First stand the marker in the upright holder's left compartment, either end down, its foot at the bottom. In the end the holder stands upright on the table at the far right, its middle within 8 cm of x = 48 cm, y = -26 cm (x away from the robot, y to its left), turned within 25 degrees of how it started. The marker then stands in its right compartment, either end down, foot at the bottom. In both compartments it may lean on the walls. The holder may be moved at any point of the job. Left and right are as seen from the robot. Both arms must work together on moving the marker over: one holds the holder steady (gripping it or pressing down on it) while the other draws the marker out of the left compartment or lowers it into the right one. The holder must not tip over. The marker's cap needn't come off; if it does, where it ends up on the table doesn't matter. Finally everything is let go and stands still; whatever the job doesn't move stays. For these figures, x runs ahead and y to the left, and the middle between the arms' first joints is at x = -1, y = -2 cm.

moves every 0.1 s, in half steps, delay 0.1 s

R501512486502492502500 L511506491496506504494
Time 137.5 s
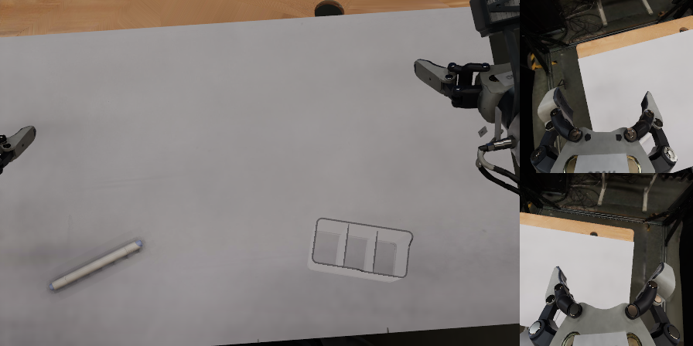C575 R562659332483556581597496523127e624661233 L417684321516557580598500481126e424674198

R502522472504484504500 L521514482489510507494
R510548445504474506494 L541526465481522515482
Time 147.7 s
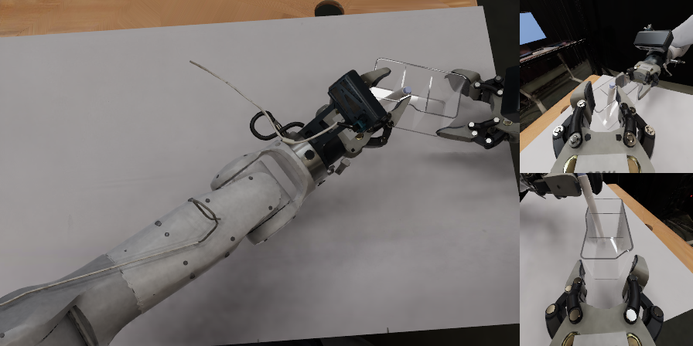C575 R568713332406525523523499597066e619652255 L551691334578499562561516423044e443666247

hold
hold
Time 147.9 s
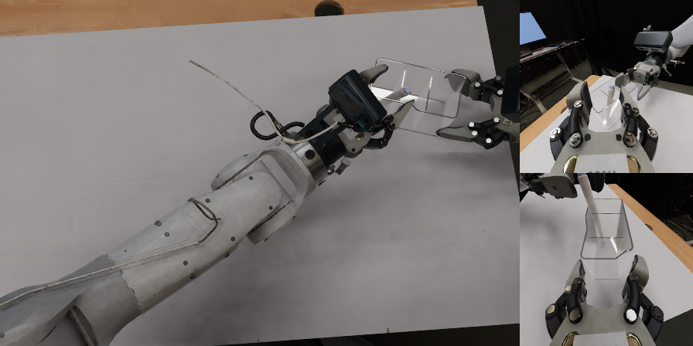C575 R568713332406525523523499597066e619652255 L551691334578499562561516423051e443666247

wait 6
L502502498498498506500
L504504496497498512500
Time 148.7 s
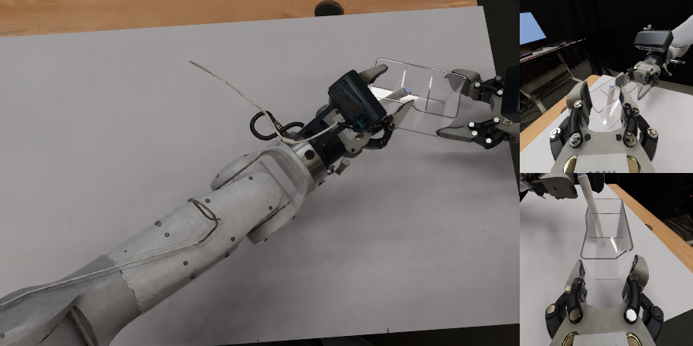C575 R568713333406525523523499597066e619652255 L551692334578500562562516423051e443666247

L506502494497498514493
L504502498497496516493
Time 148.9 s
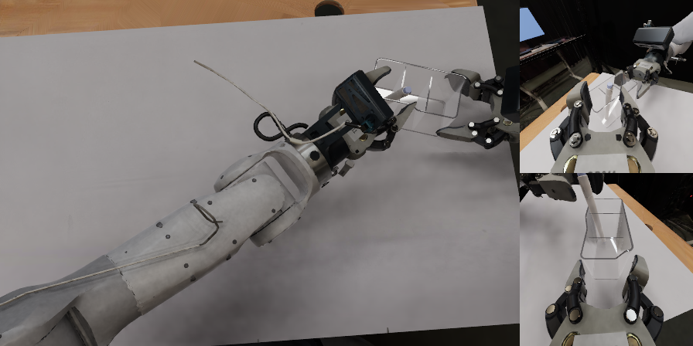C575 R568713333406525523523499597066e619652255 L552692333578505563561517423050e443666247

L506500496497498516490
L506500496497498516494
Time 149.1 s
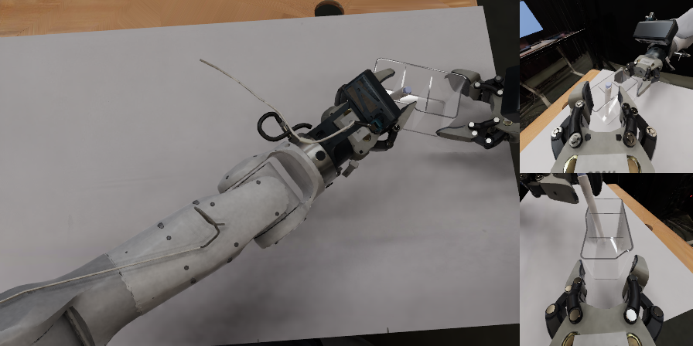C575 R568713333406525523523499597066e619652255 L553693333576510564561520423044e442665248

L504502498497498514493
L504500496499498512500
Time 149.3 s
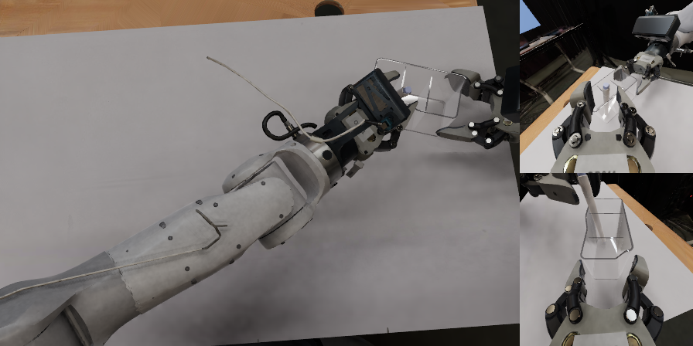C575 R568713333406525523523499597066e619652255 L554693332575516564561522424038e442664249

L500500498499498508461
L500498500500500502463
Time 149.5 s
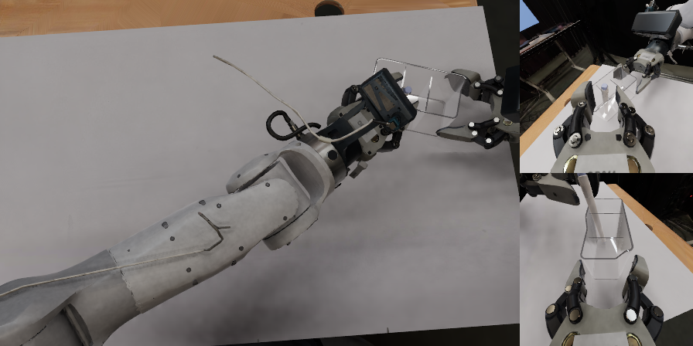C575 R568713333406525523523499597066e619652255 L554693332574519565560524424023e442664249

L498500502500500500477
L498502500500500500488
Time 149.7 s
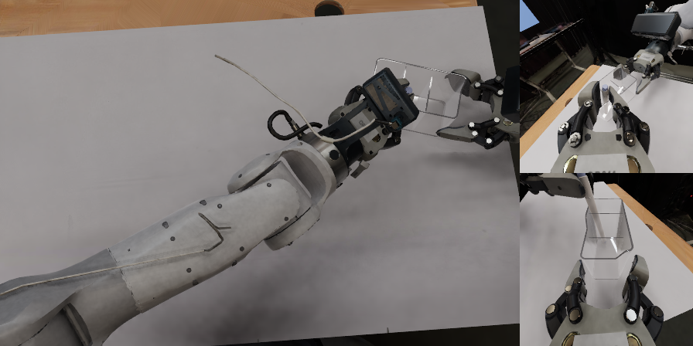C575 R568713332406525523523499597066e619652255 L554693332574518565561524424013e442664250

L498484502498500500488
L498464506496500500488
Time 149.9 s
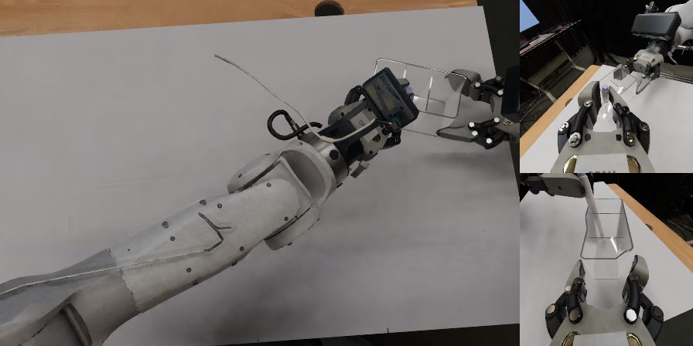C575 R568713332406525523523499597066e619652255 L554693332574519565561524424012e442664250

L501426512492500497490
L501400516490498497490
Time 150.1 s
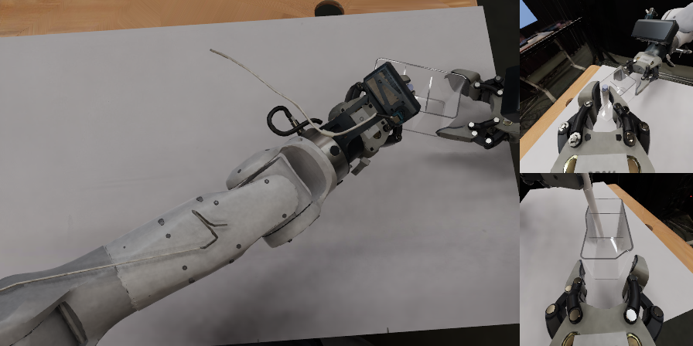C575 R567713332406525523523499597066e619652255 L554689333574521564560521423012e441663251

L501388518492498495490
L501390518492500495490e501484518
